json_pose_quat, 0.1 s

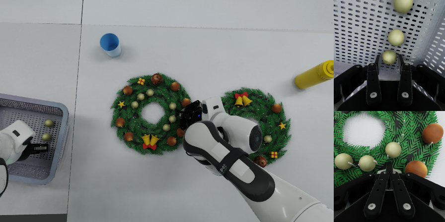R 556 -58 31, 30 54 -79, 87 -48 0, 0. L 403 452 63, -2 0 -100, 9 -100 0, 37. Camera 435 1 867, 15 -1 -99, 2 -100 1
{"right": {"position": [0.556, -0.058, 0.031], "rotation": [0.165, -0.814, -0.480, -0.283], "gripper": 0.000}, "left": {"position": [0.403, 0.452, 0.063], "rotation": [0.001, 0.999, 0.043, -0.011], "gripper": 0.037}}

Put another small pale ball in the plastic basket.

{"right": {"position": [0.555, -0.061, 0.015], "rotation": [0.163, -0.816, -0.483, -0.274]}, "left": {"position": [0.414, 0.456, 0.061], "rotation": [-0.002, 0.999, 0.039, 0.000]}}
